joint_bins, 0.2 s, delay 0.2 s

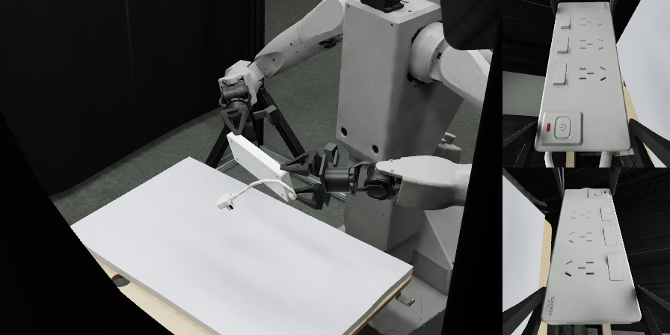R joints -20 -46 27 127 20 0 32, 524 -38 295, 55 82 -15, 29 -2 96, 89. L joints 26 73 -36 -125 -5 -8 14, 533 148 294, 57 -80 -18, -28 1 -96, 89. Torso joints -520. Base. Camera 1570 1264 1343, -53 -64 -55, -77 64 0

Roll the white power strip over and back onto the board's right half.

142 123 115 131 175 151 82 138 120 124 127 120 74 143 89 140 128 128 128 128
